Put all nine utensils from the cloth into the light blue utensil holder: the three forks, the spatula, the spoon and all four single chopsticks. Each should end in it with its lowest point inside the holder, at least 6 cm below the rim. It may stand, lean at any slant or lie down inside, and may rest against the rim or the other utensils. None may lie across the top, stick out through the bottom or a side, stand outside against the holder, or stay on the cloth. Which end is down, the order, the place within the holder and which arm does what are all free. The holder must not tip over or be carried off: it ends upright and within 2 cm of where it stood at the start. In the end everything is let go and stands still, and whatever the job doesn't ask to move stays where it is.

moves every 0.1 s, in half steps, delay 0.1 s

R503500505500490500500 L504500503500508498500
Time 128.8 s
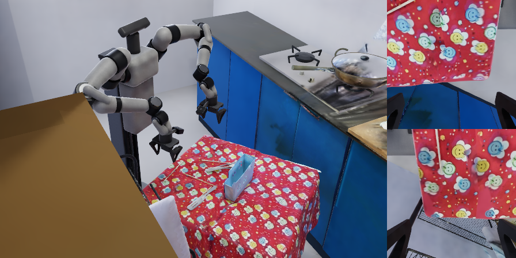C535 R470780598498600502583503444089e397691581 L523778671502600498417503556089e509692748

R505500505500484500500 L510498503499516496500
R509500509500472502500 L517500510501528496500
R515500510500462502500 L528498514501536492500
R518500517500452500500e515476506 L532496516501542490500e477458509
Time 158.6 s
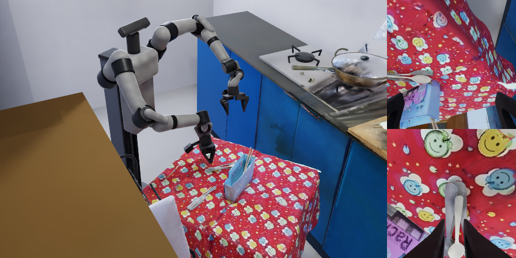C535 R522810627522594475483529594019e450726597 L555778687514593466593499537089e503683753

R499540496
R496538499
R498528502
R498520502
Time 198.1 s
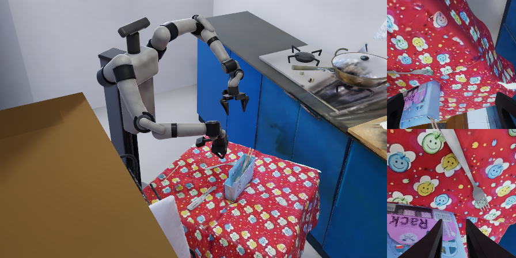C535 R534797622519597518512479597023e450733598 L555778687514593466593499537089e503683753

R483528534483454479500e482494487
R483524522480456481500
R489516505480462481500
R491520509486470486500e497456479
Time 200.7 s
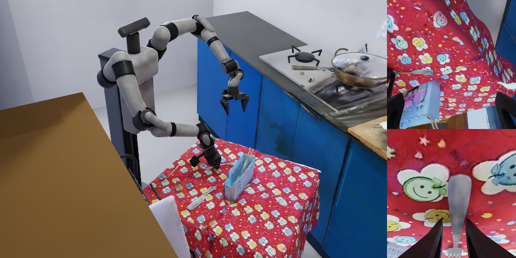C535 R530820631532594510469500595024e450729599 L555778687514593466593499537089e503683753

R500508500500500500477e515478506
R502508500498502500477
R496508501498500502490
R494508499498500502490
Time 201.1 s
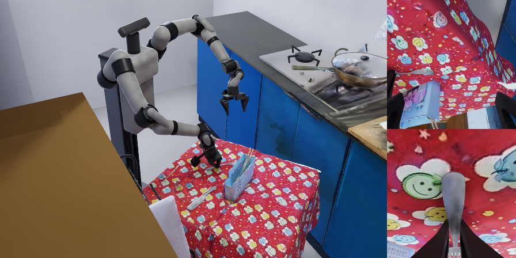C535 R531820631532594511468500595011e452726599 L555778687514593466593499537089e503683753

R494508499500500502490
R494496499
R494484499
R496466499
R495458495
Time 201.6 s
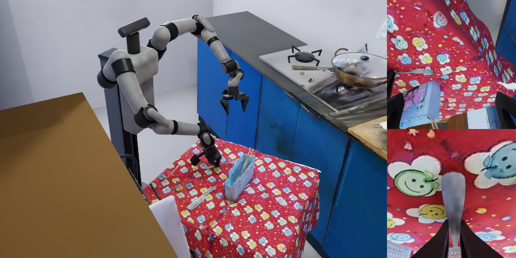C535 R530819633532594512468499595011e452725599 L555778687514593466593499537089e503683753

R498462486e498462486
R498472486e499468490
R497486490
R495496491
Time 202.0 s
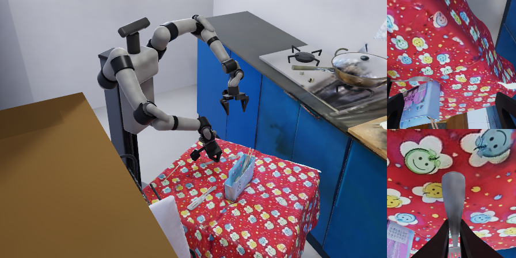C535 R530812633532594511468499595011e452720597 L555778687514593466593499537089e503683753

R495500495
R497500495
R497500495
R497500495
R499500496
hold
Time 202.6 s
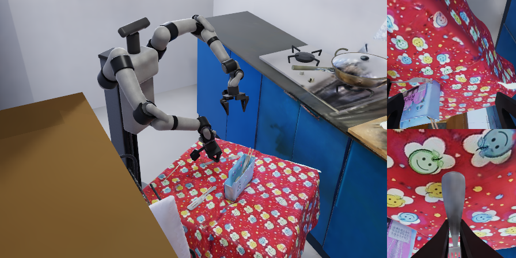C535 R530812632532594511469499595011e451720597 L555778687514593466593499537089e503683753

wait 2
R493492505502508502490
R489484509505516505490
R482472514511528510490
R480466513515538512490
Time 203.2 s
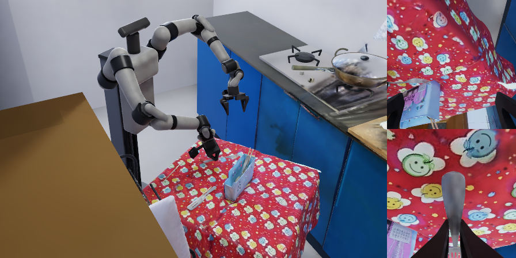C535 R528809634530595511477496597011e450719595 L555778687514593466593499537089e503683753

R477458519516544516490
R477456519518548519490
R487448518520550517490
R492446515518552517490
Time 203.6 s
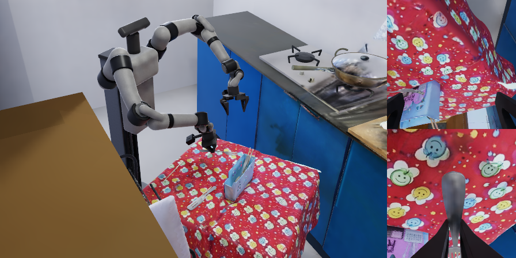C535 R524800638522597514510483598011e446718592 L555778687514593466593499537089e503683753

R496446512518552517490
R505440511518550515490
R512438504518550515490
R514440504520550517490
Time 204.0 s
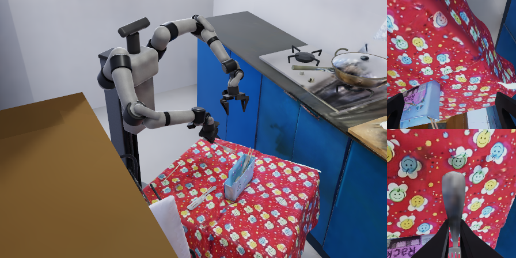C535 R524787643516596522551473581011e442715588 L555778687514593466593499537089e503683753

R516440498520550517490
R521440497520550515490
R528442490520550515490
R532446484520550517490
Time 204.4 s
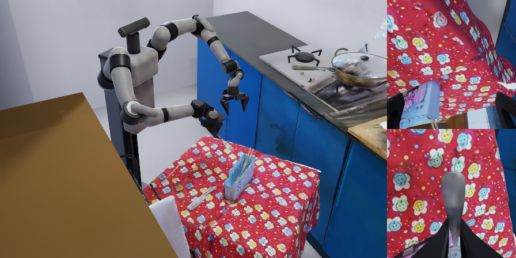C535 R528776643514594530577470556011e441713587 L555778687514593466593499537089e503683753

R540454473520550517490
R548460470520548515490
R556472461520550515490
R560478458522550515490
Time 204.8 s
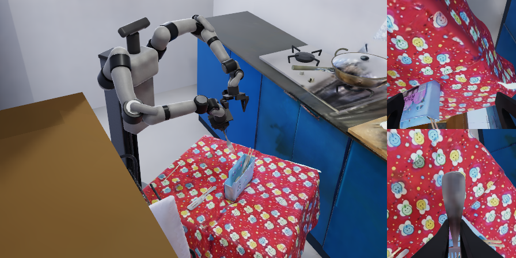C535 R536767635516591538595475520011e442712587 L555778687514593466593499537089e503683753

R561480452522550515490
R562484448524550515490
R558486445524548513490
R556486443524548513490
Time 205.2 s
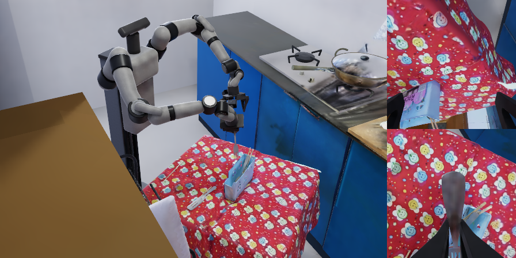C535 R549762623523587544597484480011e448713590 L555778687514593466593499537089e503683753

R547494448520540513490
R540500455519534511490
R528524472513524508490
R521546483509516505490
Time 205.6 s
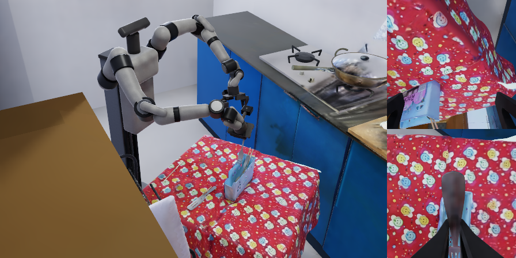C535 R559762610530583548587497451011e454715594 L555778687514593466593499537089e503683753

R510578497506508503490
R503598505
R503602505
R503598505
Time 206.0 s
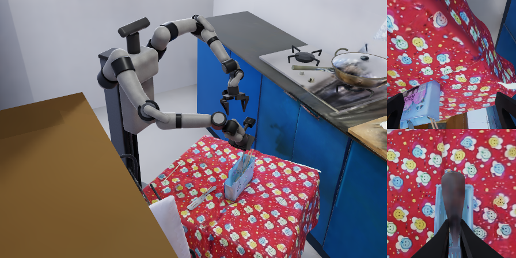C535 R559777609529582548586500448011e456720597 L555778687514593466593499537089e503683753

R505578507
R507562509
R507544507
R507534507
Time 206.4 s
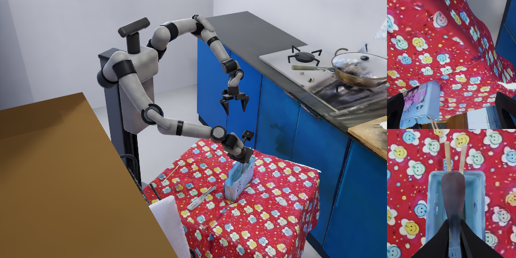C535 R559792609529582549585501448011e459725602 L555778687514593466593499537089e503683753

R507518507501500496514
R505508505500500498512
R506502503500502498510
R506500503
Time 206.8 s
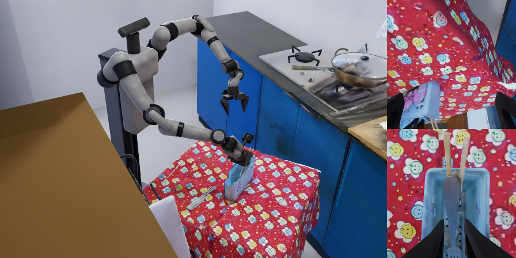C535 R560795609529582549586500448021e460726603 L555778687514593466593499537089e503683753

R504500503
hold
hold
hold
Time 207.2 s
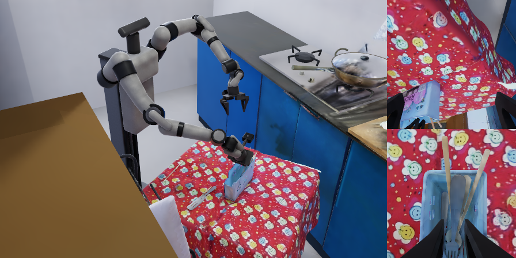C535 R560795609530582549585499448021e460726603 L555778687514593466593499537089e503683753

hold
hold
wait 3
R497484494
R494468487
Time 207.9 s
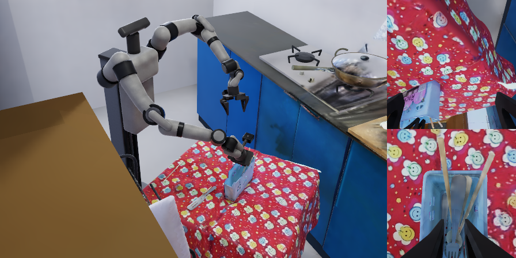C535 R560795610531582549585500448021e459727603 L555778687514593466593499537089e503683753

R477458477495500503500
R462454465491500507500
R438466463482500512500
R416488462476504517500
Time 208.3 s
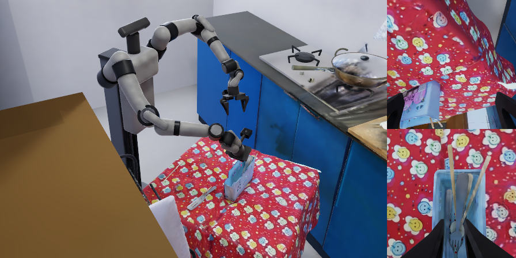C535 R556787607529584546585500447021e453725597 L555778687514593466593499537089e503683753

R397508458471506522500
R388514446465510523500
R395530437462510525500
R410538431465510523500
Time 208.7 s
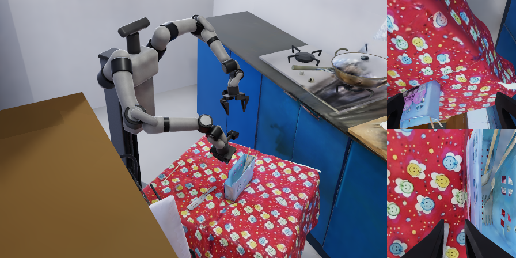C535 R535790601516595527583502444021e442719588 L555778687514593466593499537089e503683753

R430556424467510522500
R440566423469510520500
R458562436476510515500
R472558456482506512500
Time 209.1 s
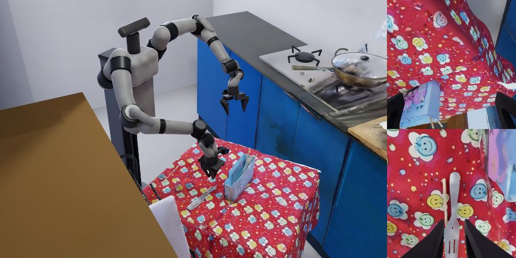C535 R520801586502600504578501437021e439717587 L555778687514593466593499537089e503683753

R490546483489502505500
R494542497
R500522500
R500508498
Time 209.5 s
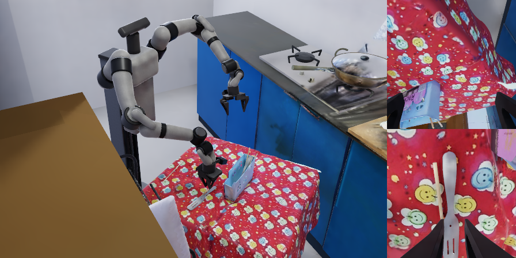C535 R517810582498600498576500435021e440721589 L555778687514593466593499537089e503683753

R504500499
R504498499
R504498499
R504498499
R504500499
hold
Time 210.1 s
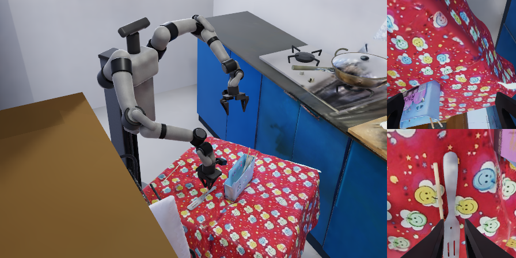C535 R517810582498600497576500435021e441721589 L555778687514593466593499537089e503683753

hold
hold
R498516502
R495534503
R495544505
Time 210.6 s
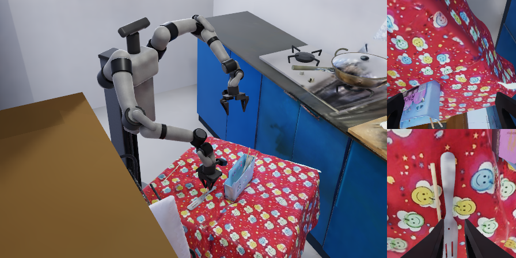C535 R518813582499600496577499436021e441723590 L555778687514593466593499537089e503683753

R495544505
R499530504
R502518502
R502512502
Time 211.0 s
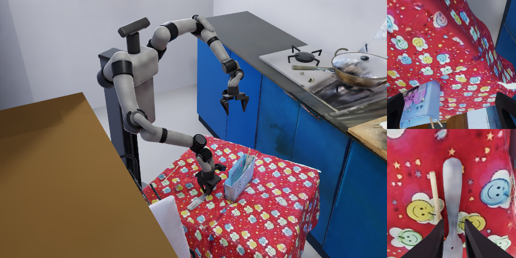C535 R517819582498600497577499436021e442726591 L555778687514593466593499537089e503683753

R502510500
R500508502502500500479
R500504500500500502479
R500500500500500502491
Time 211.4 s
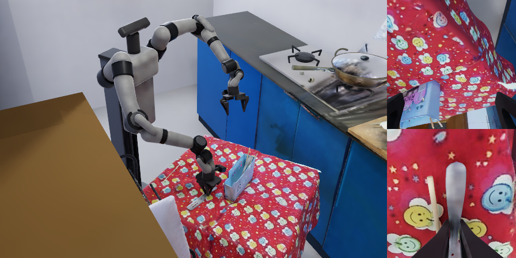C535 R517821582498600497577499436010e442727592 L555778687514593466593499537089e503683753

R498500502500500500491
R498500502502500500491
R498488500
R498476502
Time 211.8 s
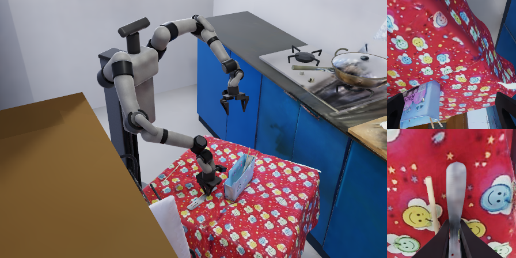C535 R518821583498600497577499436010e442727592 L555778687514593466593499537089e503683753

R498464502
R493454493
R493460493
R493472495
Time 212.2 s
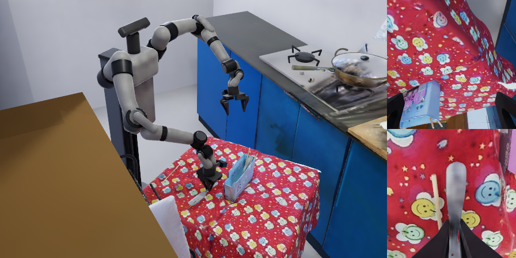C535 R518814584500600498577499437010e441724590 L555778687514593466593499537089e503683753

R490488499
R490496499
R490500499
R490500499
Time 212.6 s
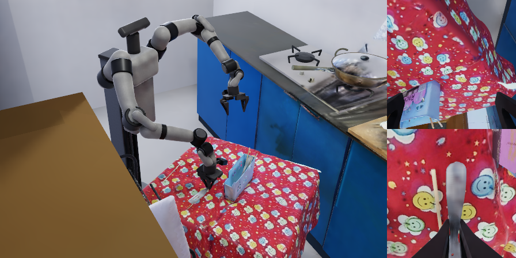C535 R519811583500600497577499437010e441722589 L555778687514593466593499537089e503683753

R490500501
R494500499
hold
hold
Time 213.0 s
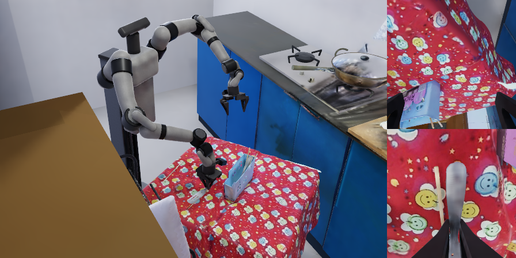C535 R517811583499600498577500436010e440722589 L555778687514593466593499537089e503683753

hold
R507484509505500497491
R515470520507498495491
R530444534514496490491
R541426542518494484491
R548408547523492479491
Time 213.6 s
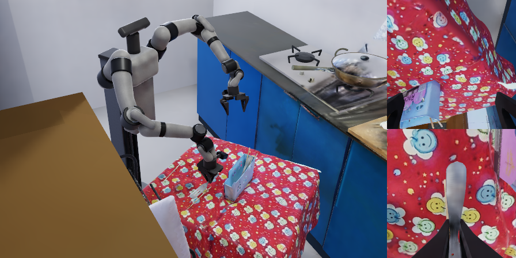C535 R521804589503600506578501438010e439720588 L555778687514593466593499537089e503683753

R548402551527492479491
R550398551529492478491
R552396551529492478491
R562404547532492476491
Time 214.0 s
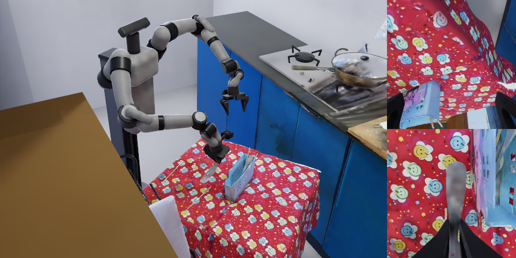C535 R531784600517595526582502442010e437716585 L555778687514593466593499537089e503683753

R573410544534492474491
R590426536538494473491
R596446537542494473491
R583474527535496479491
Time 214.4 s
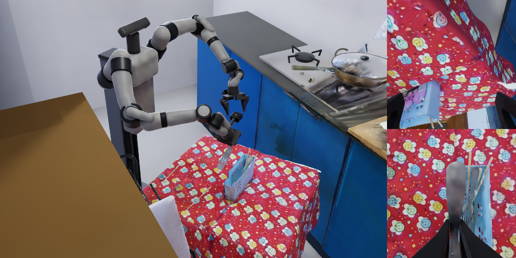C535 R547765606532581548584499446010e441717587 L555778687514593466593499537089e503683753

R571484524528496484491
R550514521520498489491
R534540515513498492491
R517574508506500497491
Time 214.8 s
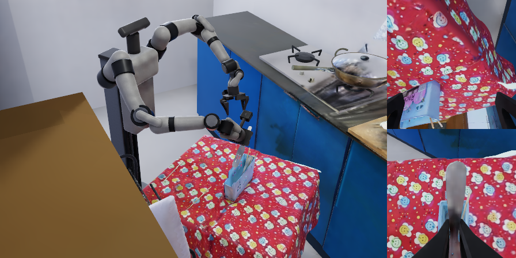C535 R559763609539568562585499448010e450723593 L555778687514593466593499537089e503683753

R505594505
R503596506
R507594505
R507574505
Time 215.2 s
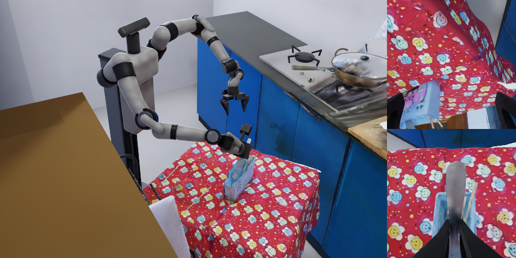C535 R559782609538567563586500448010e453729598 L555778687514593466593499537089e503683753

R509558509
R511540510
R509532509
R509514507501500496514
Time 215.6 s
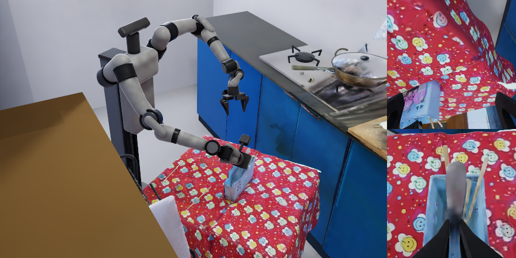C535 R560793609538567564586500448010e457731602 L555778687514593466593499537089e503683753

R507506507500502498512
R505502505500502498510
R506502503
R504502503
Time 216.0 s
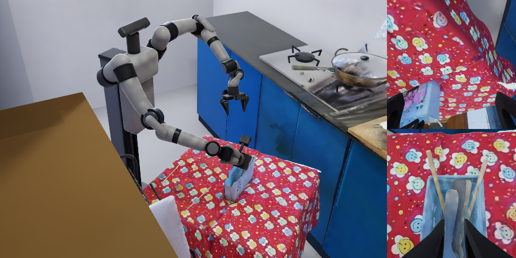C535 R560794609538567564586500448020e458731603 L555778687514593466593499537089e503683753

R504504503
R504502503
hold
hold
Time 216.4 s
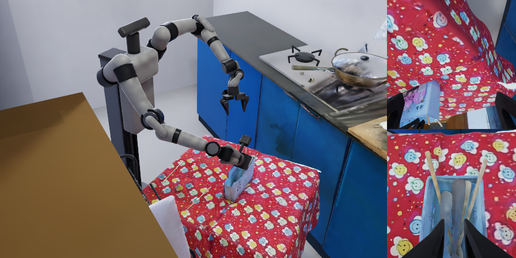C535 R560794609539567563585500448020e458732603 L555778687514593466593499537089e503683753

hold
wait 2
R495484491
R488466482
R476454470496500501500
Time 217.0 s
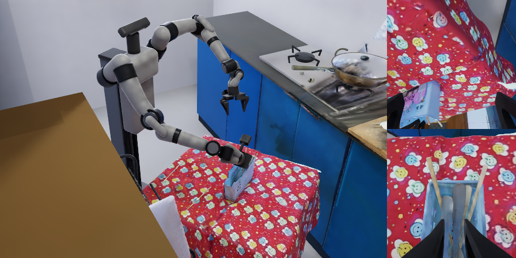C535 R561792610539566564585500448020e457731602 L555778687514593466593499537089e503683753

R461458458489500507500
R451474461478498513500
R447488471472498516500
R436498477465498521500
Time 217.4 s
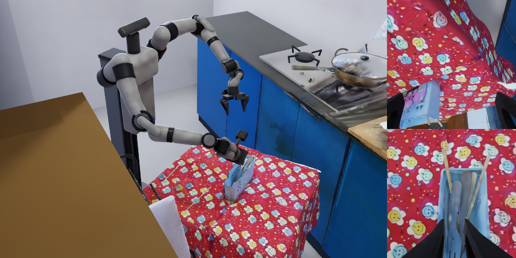C535 R553787606534574558586500449020e448729595 L555778687514593466593499537089e503683753

R427500472458500525500
R426498466454502526500
R426500462454502526500
R429510460456504526500
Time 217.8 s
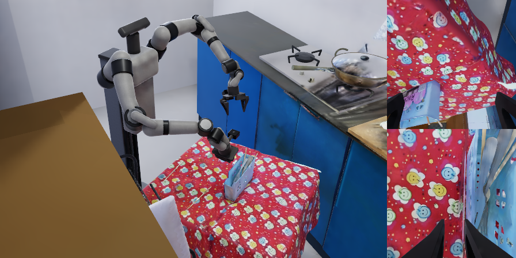C535 R538788603518592534586502449020e442721589 L555778687514593466593499537089e503683753

R431518458456504528500
R435530457456506528500
R441536460458506529500
R448542465462506527500
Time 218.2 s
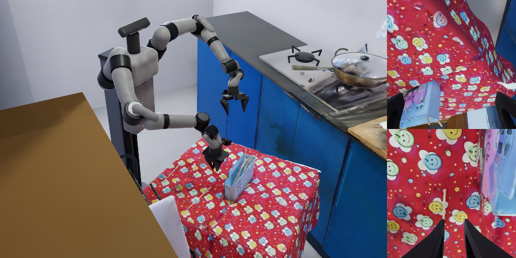C535 R523796592498600497583500444020e444715589 L555778687514593466593499537089e503683753

R454544466462508525500
R464542471469508522500
R470540480477508517500
R485536492488504511500
